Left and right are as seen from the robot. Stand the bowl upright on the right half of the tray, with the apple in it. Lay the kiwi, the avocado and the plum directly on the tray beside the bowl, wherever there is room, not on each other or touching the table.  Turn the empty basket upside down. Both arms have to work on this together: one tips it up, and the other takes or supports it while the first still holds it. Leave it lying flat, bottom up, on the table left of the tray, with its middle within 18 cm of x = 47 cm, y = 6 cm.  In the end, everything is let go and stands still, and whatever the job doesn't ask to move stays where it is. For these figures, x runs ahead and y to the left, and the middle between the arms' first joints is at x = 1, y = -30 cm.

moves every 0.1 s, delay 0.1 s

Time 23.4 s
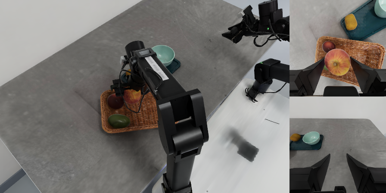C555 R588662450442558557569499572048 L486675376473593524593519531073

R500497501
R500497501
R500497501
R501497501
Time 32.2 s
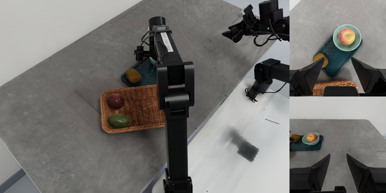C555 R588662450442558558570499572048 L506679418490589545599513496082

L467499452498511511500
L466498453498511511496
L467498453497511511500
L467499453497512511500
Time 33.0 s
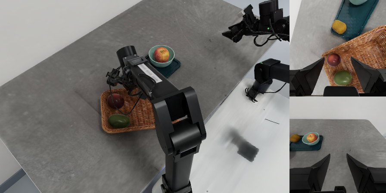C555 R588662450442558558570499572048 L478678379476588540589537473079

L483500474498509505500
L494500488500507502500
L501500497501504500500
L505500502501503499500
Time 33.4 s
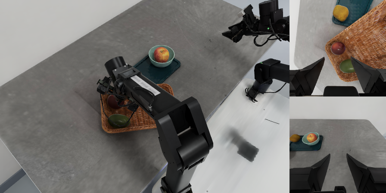C555 R588662450442558558570499572048 L473678372473588539585541467079

L504500503
L504500502
L504500502
L504501502
L504501502
L504500502
L504501502
L504501501
L505501501
L505501501
L505501501
L504502501
L504501501
L504501501
L504501501
L504501501
L503501501
L503501500
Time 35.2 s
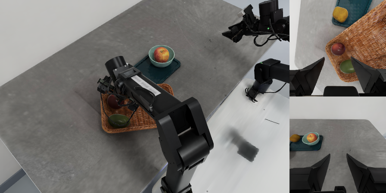C555 R588662450442558558570499572048 L474678373473588540585541466079

L502501500
L502501500
L502501500
L502501500
L498512506
L495523512
L493529515
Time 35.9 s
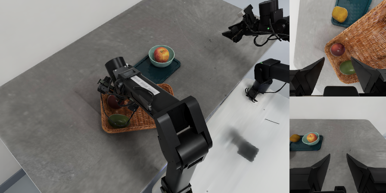C555 R588662450442558558570499572048 L473684375474588539585540466079

L492527515
L493523514
L494520512
L495516510
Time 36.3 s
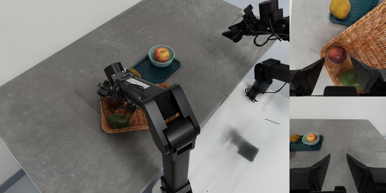C555 R588662450442558558570499572048 L471692379474588540585540466079

L495514509
L497510506
L498507505
L499504503501501500460
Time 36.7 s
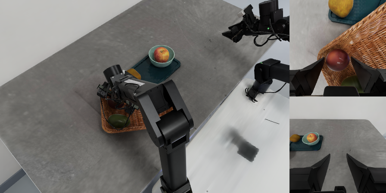C555 R588662450442558558570499572048 L469696381474588540585540466079

L500503502501501500460
L500501501501500500460
L500501501501500499460
L500501501500500499460
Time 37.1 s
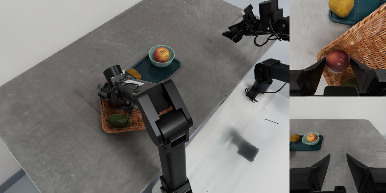C555 R588662450442558558570499572048 L469696381474588540585541466069

L500492501
L501482501
L502468503
L504459504
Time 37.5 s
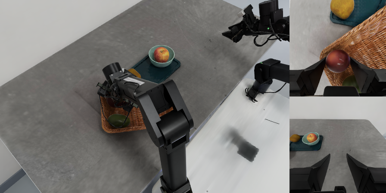C555 R588662450442558558570499572048 L469690382475588540585540465069

L506460505
L507465504
L505481501
L503493499
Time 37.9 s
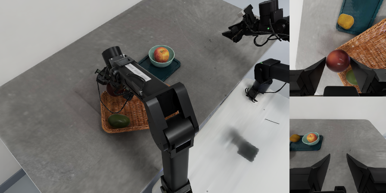C555 R588662450442558558570499572048 L471676384475588541585541465069

L500500498
hold
hold
hold
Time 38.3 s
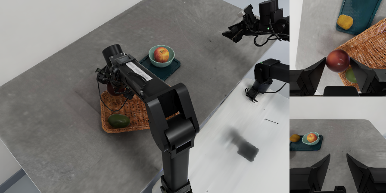C555 R588662450442558558570499572048 L471677384475588540585540465069

L508501516501501500490
L516503532
L526506547501503500490
L528507553500503500490
L529507555500502500490
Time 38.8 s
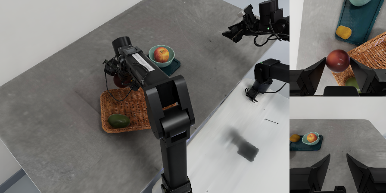C555 R588662450442558558570499572048 L479678400476588542583541462069

L530509555500502500490
L529510552499502500490
L527510549499502500490
L522516540
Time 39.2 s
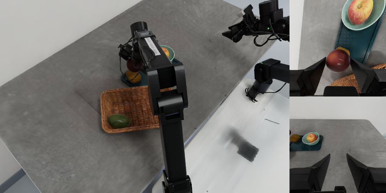C555 R588662450442558558570499572048 L491681422478587544581541459069

L519523534498501500490
L513529523
L509532515
L503528509
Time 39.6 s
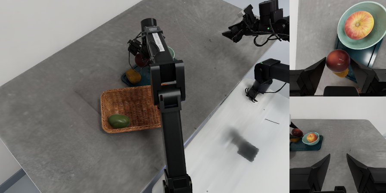C555 R588662450442558558570499572048 L497690432479588542581540456069

L501524507
L500517504
L500514503501501500490
L500508502501501500514
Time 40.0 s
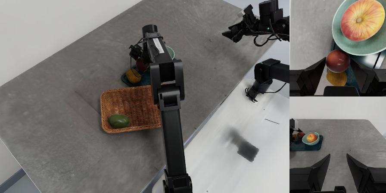C555 R588662450442558558570499572048 L497697433479588542581540457069

L500504502501500500514
L500503502500500500512
L500503501
L500504499
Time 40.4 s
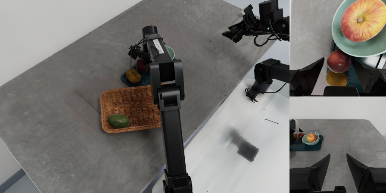C555 R588662450442558558570499572048 L497697434479587544581541457081

L500506498
L500506498
L500505499
L500505499
L500506498
L501506498
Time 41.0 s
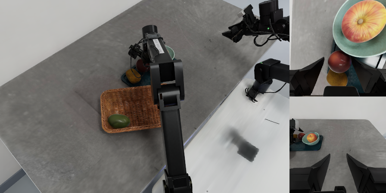C555 R588662450442558558570499572048 L497697434479588543581541457081

L500506498
L500505499
L500505499
L500504499
L500504499
L500504499
L500504499
L500504499
L500504499
L500504500
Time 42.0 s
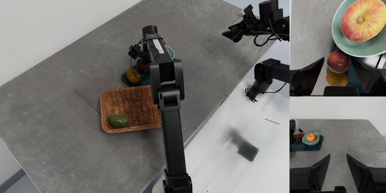C555 R588662450442558558570499572048 L497697433479588543581540457081

L500503500
hold
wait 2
L503490495
L505479489
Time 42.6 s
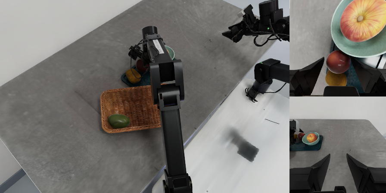C555 R588662450442558558570499572048 L497698433479588542581540457081

L506464477501495499500
L505455469502490498500
L496466460502478495500
L489481455502467492500
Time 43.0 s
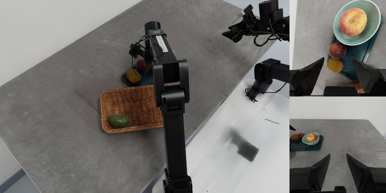C555 R588662450442558558570499572048 L499684422476588541586538467081

L484493455502461491500
L483494458503460491500
L484492461504459491495
L484492462504459491495
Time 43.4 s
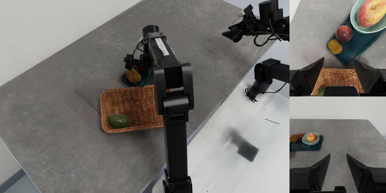C555 R588662450442558558570499572048 L492682404469591527594527519079

L485493462503459491495
L485494462503459492500
L486493461503459492500
L486493461502460492500
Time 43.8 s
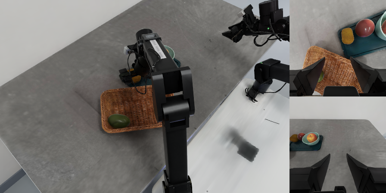C555 R588662450442558558570499572048 L488681392468594516579517559075

L486493461502460492500
L487494460502460491500
L488494459503460491495
L487493458503460491495
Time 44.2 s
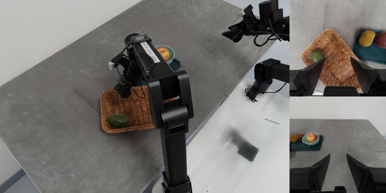C555 R588662450442558558570499572048 L482679378474597503542508591074

L488493458502462491495
L488493458502463492500
L490494464501470493500
L492495470501476495500
